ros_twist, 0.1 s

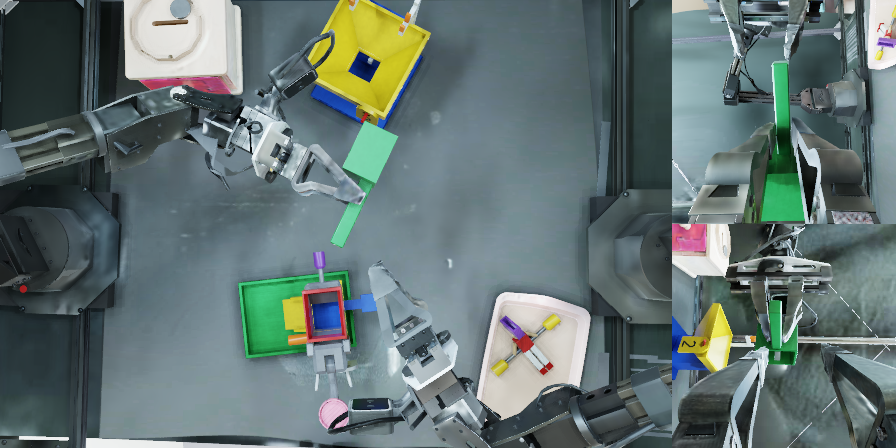R -21 -33 293, 81 59 -3, 0 6 100, 38. L 65 -6 277, -41 -91 0, 5 -2 -100, 11. Camera 6 -4 876, 5 3 -100, 1 -100 -3

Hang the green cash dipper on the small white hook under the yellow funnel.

right_twist: {linear: {x: 0.000, y: 0.000, z: 0.000}, angular: {x: 0.00, y: 0.00, z: 0.00}}
right_gripper: {position: 0.037}
left_twist: {linear: {x: -0.003, y: -0.015, z: 0.021}, angular: {x: -0.11, y: 0.09, z: 0.03}}
left_gripper: {position: 0.000}
